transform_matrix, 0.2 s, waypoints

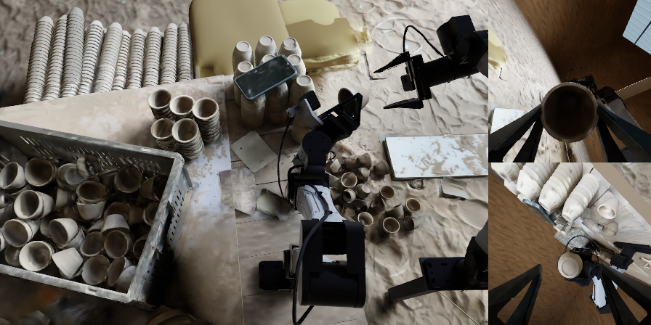R 391 2 239, -6 91 -41, -76 -30 -57, 85. L 343 97 248, 79 -60 13, -33 -23 91, 68. Camera -140 333 914, 45 1 -89, -1 -100 -2
right matrix: 0.642 -0.764 -0.056 0.391 -0.278 -0.300 0.913 0.002 -0.714 -0.571 -0.405 0.239; gripper: 0.085
left matrix: 0.518 -0.332 0.788 0.343 0.765 -0.232 -0.601 0.097 0.383 0.914 0.134 0.248; gripper: 0.068

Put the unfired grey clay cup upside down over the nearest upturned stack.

right matrix: 0.646 -0.761 -0.061 0.370 -0.273 -0.305 0.912 0.044 -0.713 -0.573 -0.405 0.245
left matrix: 0.519 -0.330 0.788 0.344 0.765 -0.231 -0.601 0.098 0.381 0.915 0.133 0.247; gripper: 0.065
